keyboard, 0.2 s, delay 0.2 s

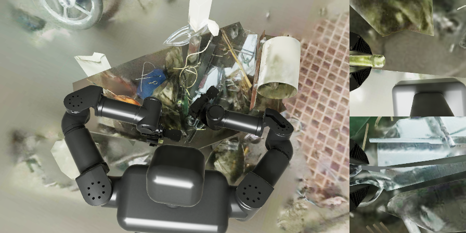R 127 1240 387, 4 100 5, 76 0 -65, 33. L -89 1223 262, 0 100 -1, -18 -1 -98, 19. Camera 1254, 1 95 30, 100 -1 0

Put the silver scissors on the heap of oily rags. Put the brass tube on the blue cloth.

R> r2 w1 x33 L> a4 r7 w38 q1 x19
